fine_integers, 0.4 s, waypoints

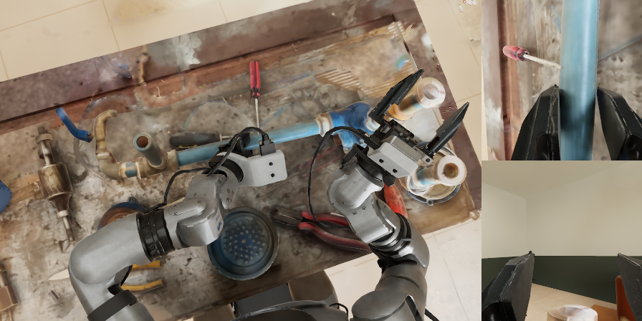R 262 -290 276, 46 -69 56, -82 -57 -4, 63. L 321 -60 53, 50 -49 -72, -80 6 -60, 29. Camera 160 3 761, 19 -6 -98, -30 -95 0
26189,-29035,27601,10355,-5944,19935,6333,32128,-5984,5334,-17557,22193,-11451,2862

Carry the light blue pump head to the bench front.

26058,-27416,27308,10637,-5957,19757,6424,31845,-6554,5512,-17426,22390,-11693,0
